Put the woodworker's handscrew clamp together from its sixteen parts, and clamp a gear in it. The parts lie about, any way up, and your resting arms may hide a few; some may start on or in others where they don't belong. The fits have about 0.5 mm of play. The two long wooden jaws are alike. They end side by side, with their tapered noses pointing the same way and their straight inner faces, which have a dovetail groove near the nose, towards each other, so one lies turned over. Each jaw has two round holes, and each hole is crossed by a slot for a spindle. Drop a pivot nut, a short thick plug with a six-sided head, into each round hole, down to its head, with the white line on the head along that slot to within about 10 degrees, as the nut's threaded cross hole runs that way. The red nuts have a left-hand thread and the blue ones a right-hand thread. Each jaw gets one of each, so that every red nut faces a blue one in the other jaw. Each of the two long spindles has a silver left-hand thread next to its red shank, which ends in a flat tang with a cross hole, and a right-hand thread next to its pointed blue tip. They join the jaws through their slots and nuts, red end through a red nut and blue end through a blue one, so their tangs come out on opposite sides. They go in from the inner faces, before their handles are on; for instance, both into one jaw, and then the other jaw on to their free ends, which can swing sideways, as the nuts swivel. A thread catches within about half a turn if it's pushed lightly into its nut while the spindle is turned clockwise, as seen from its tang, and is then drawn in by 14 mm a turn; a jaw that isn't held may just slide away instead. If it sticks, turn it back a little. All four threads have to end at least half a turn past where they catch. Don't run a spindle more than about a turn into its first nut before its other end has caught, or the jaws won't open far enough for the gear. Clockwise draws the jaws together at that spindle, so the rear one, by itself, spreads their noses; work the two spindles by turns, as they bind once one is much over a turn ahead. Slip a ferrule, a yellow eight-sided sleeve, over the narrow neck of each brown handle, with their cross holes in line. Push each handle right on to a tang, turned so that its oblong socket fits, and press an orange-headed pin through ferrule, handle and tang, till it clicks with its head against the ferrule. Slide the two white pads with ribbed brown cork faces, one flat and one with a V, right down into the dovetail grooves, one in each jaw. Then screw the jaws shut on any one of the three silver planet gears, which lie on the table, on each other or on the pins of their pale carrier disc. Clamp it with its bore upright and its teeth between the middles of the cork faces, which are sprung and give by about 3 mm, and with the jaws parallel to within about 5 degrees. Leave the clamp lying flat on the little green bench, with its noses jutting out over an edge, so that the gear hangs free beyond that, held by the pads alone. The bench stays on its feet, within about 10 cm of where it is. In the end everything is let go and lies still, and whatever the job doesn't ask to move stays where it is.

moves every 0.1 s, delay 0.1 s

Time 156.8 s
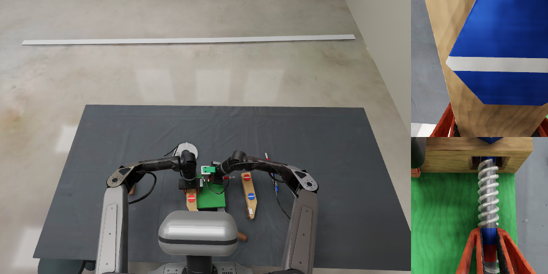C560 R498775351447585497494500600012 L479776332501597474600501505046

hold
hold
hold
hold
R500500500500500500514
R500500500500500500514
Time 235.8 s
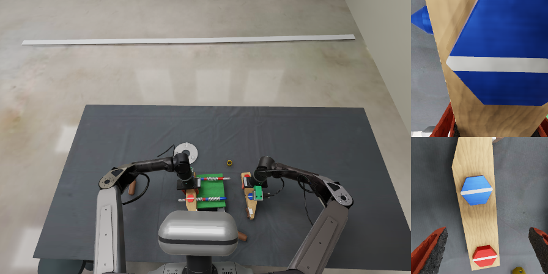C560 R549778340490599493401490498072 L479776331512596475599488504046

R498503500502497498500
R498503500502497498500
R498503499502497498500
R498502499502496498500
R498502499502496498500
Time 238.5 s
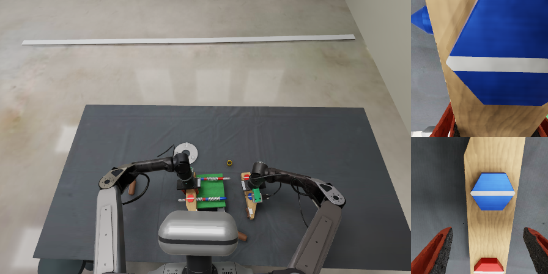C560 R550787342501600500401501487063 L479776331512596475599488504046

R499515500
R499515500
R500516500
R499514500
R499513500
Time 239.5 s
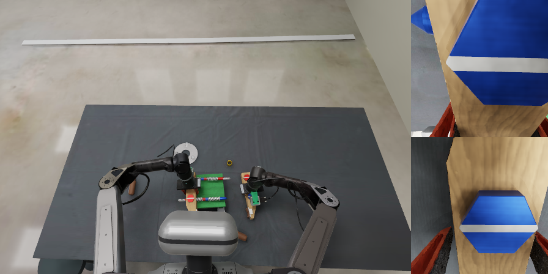C560 R550797341501600500401501487055 L479776331512596475599488504046

R500500501500500500460
R500500502500500500460
R500500502500501500460
R500500501500501500460
R501494500
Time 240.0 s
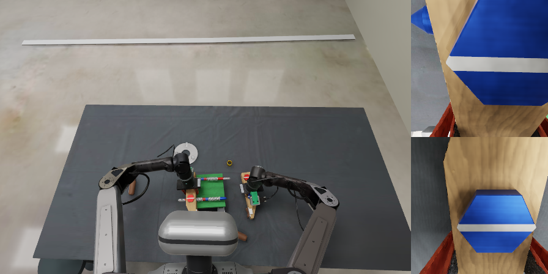C560 R550797342500600500401500487046 L479776331512596475599488504046

R500488500
R500484498
R500480499
R497478503
R495478503
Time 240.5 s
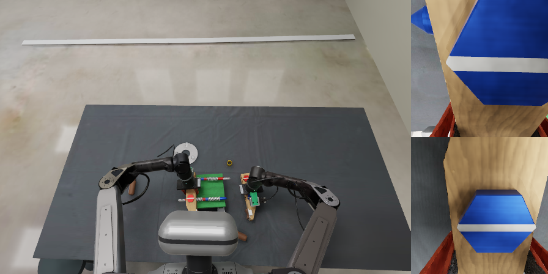C560 R549794340500600498401500488046 L479776331512596475599488504046

R492479502502501500490
R491479501
R489479501
R488479501502500501490
R489481501
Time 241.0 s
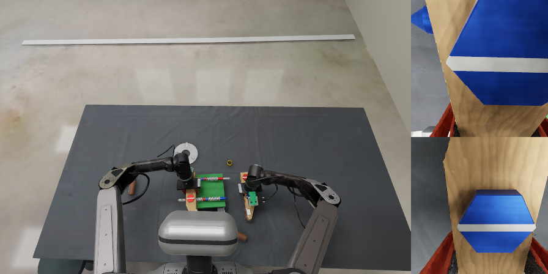C560 R546788338501600498400501491046 L479776331512596475599488504046

R490482501
R489481500
R488480500502500501490
R487480500
R488481500502500500490
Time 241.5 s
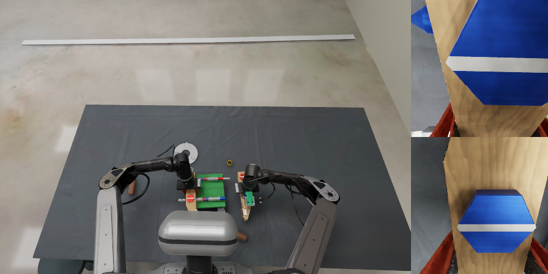C560 R542783337500600498400500493046 L479776331512596475599488504046

R488481499
R487481499501500501490
R491484500
R492484501
R491483500
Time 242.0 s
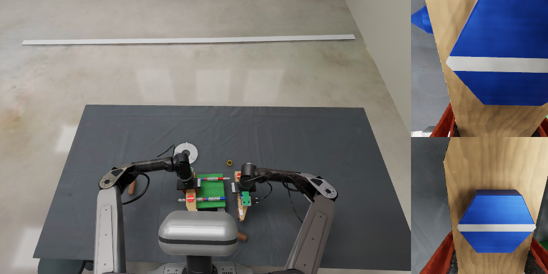C560 R537778336500600498400500495046 L479776331512596475599488504046

R488481499502500500490
R488482499
R492486500
R497490502
R500493502
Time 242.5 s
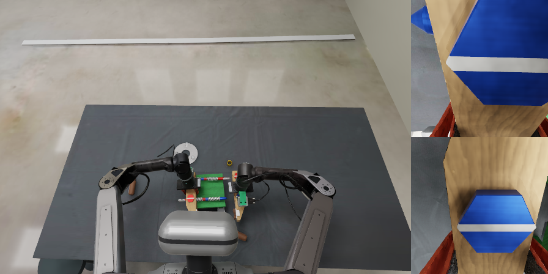C560 R533774335500600498400499496046 L479776331512596475599488504046

R500493502
R500493502
R500493502
R500495502
R500497501
hold
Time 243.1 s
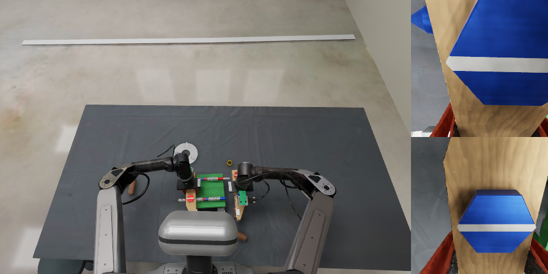C560 R533773335500600499400500495046 L479776331512596475599488504046

hold
hold
hold
hold
R500500501
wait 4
R496500498
R491500495
R487500496
R485501498
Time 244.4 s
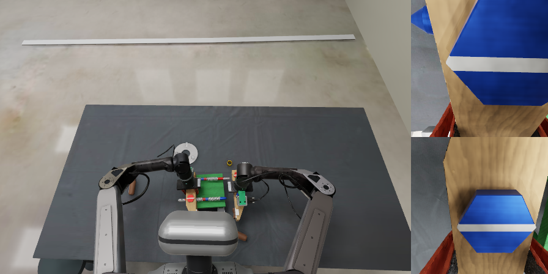C560 R532772335500600500400500496046 L479776331512596475599488504046

R485501498
R486501498
R486501498
R486502499
R490501499
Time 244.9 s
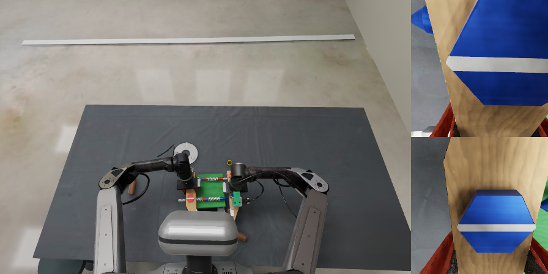C560 R526772334500600500400500495046 L479776331512596475599488504046

R491501498
R491502498
R491502499
R491502498
R491502498
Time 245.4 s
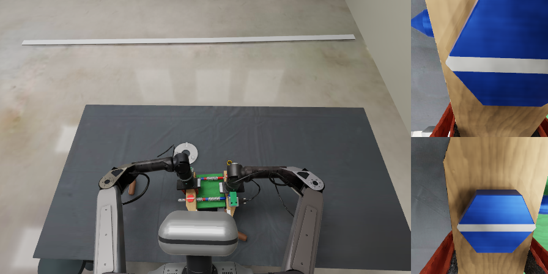C560 R523772334500600500400500495046 L479776331512596475599488504046

R492502498
R493502499
R493502499
R493502499
R494502498
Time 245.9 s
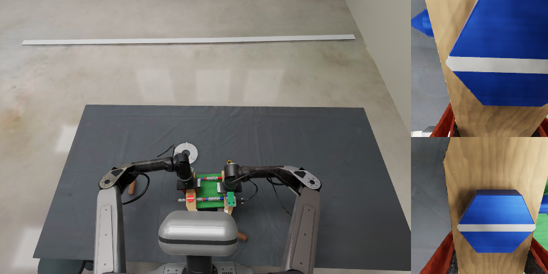C560 R520772334500600500400500495046 L479776331512596475599488504046

R494502498
R495502498
R495502499
R496502499
R496502499
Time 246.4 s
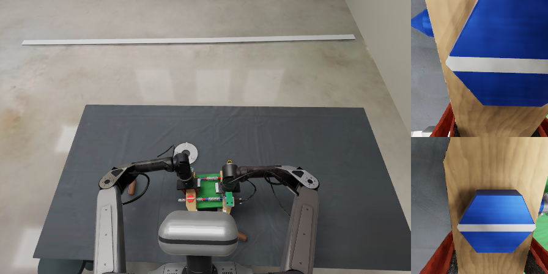C560 R519772334500600500400500495046 L479776331512596475599488504046

R496502499
R496501500
R496501500
R495501500
R495501500
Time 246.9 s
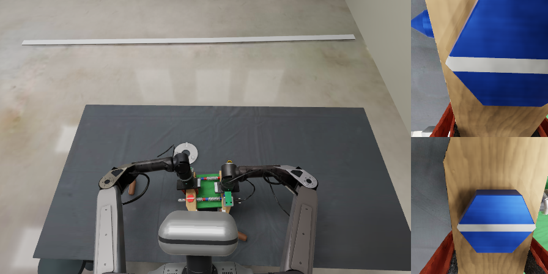C560 R518772334500600500400500495046 L479776331512596475599488504046

R495501500
R496501501
R496501501
R497501500
R498501499
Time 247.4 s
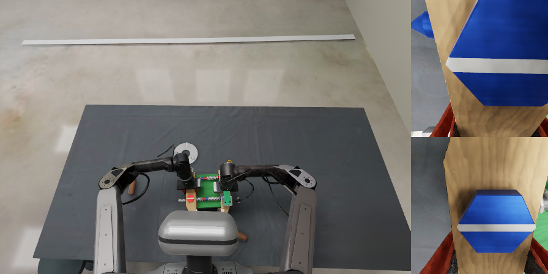C560 R517772335500600500400500495046 L479776331512596475599488504046

R498501499
R498501500
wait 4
R497501499
R495501499
R493502499
R494502499
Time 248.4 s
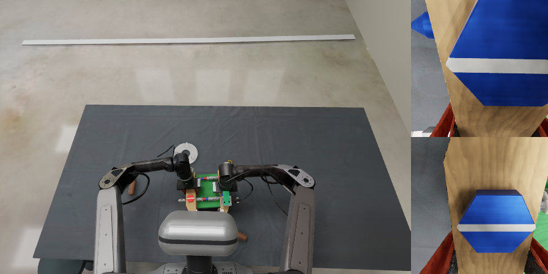C560 R516772335501600500400501495046 L479776331512596475599488505046

R494501498 L500501500500500501490
R494501498 L500501500500500502490
R494502499 L500501500500500503490
R494502499 L500501500500500503490
R495500500
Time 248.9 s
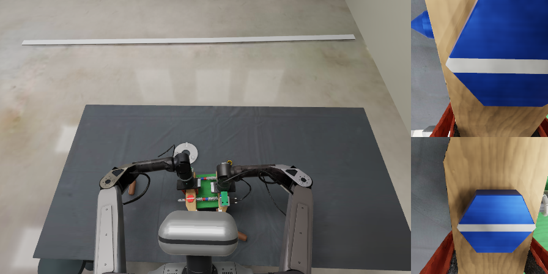C560 R514773334500600499400500495046 L479776331511596475599490505046

R496500500 L500501500500500503490
R497500501 L500502500500500503490
R497500501
R496499501 L500502501501500502490
R496499500
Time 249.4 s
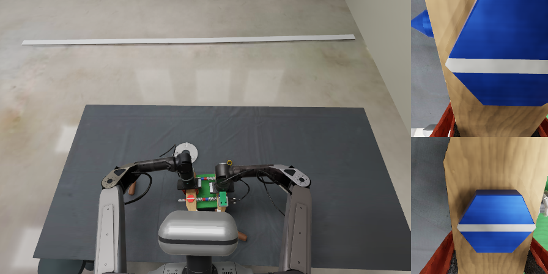C560 R512773334500600499400500495046 L479776331508596475600493505046

R496499500 L500501500500501503490
R496500501
R497501501 L500502500500500503490
R498501501 L500502501
R499501501 L500502501500500503490
